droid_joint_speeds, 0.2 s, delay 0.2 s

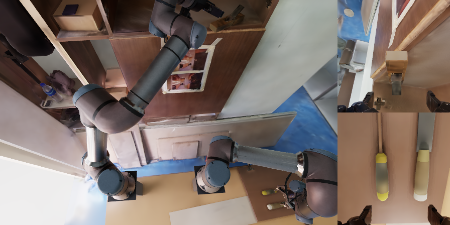R joints -22 -20 87 -139 -99 -204, -132 -825 135, -2 33 -94, -100 -7 0, 87. L joints 45 -64 41 -125 -106 11, 620 -278 1110, 37 -78 -50, 90 43 0, 87. Camera -101 -26 1489, 49 -2 -87, -7 -100 -2

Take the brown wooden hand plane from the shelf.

[0.00, 0.00, 0.00, 0.00, 0.00, 0.00, 0.00, -0.04, 0.01, 0.08, -0.04, 0.07, -0.01, 0.00]
